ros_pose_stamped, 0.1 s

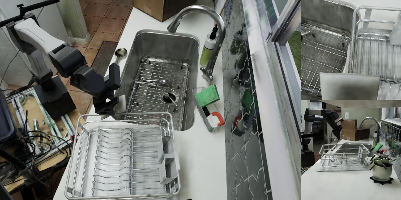R 172 -413 439, 55 -29 -78, -47 -89 -1, 64. Camera 36 -862 1093, 34 48 -81, 82 -57 0
pose: {position: {x: 0.1722, y: -0.4132, z: 0.4394}, orientation: {x: 0.916, y: -0.227, z: 0.322, w: 0.076}}
gripper: {position: 0.0640}

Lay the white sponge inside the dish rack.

pose: {position: {x: 0.1509, y: -0.4431, z: 0.4353}, orientation: {x: 0.910, y: -0.227, z: 0.338, w: 0.079}}
gripper: {position: 0.0500}
